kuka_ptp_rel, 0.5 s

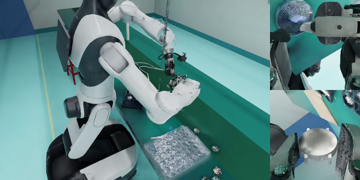R joints -46 -27 34 -92 64 22 43, 424 -160 218, 24 86 -46, -53 -28 -80, 37. L joints -21 -92 32 -66 -72 20 -42, 434 -132 264, -4 -46 -89, -24 -86 46, 46. Camera -228 -853 886, 36 69 -62, 88 -47 0

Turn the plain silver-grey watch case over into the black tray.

R: PTP_REL {A1 -5.69, A2 -1.58, A3 7.37, A4 -0.48, A5 62.21, A6 23.76, A7 -42.84}
R: GRIP(31.4)
L: GRIP(47.2)
